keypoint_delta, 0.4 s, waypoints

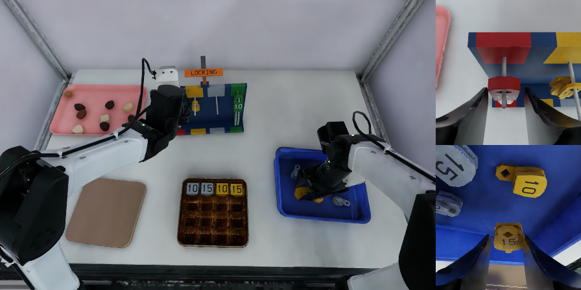R 240 689 239, 0 100 1, 26 1 -97, 31. L -131 603 470, -5 44 90, 100 -1 6, 39. Camera 737, 0 87 49, 100 0 0

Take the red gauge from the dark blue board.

R500500500508500470492500530 L500501499495501500504500501
